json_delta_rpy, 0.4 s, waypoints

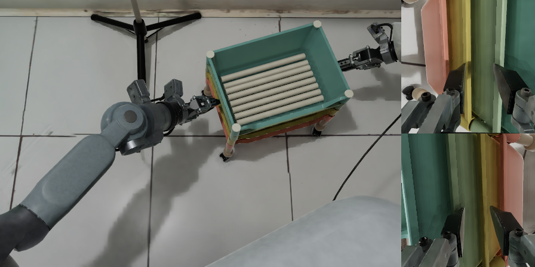R 386 -496 223, 33 70 -63, -10 -64 -76, 30. L 434 -162 228, 7 -77 -64, -12 -64 76, 30. Camera 116 35 1197, 26 -13 -96, -44 -90 0

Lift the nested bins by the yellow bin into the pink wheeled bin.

{"right": {"position": {"x": -18.3, "y": -41.9, "z": 39.6}, "rotation": {"roll": -1.6, "pitch": 0.5, "yaw": -0.5}, "grip": 0.49}, "left": {"position": {"x": 1.9, "y": 45.7, "z": 35.5}, "rotation": {"roll": 1.6, "pitch": -0.5, "yaw": 0.5}, "grip": 0.49}}
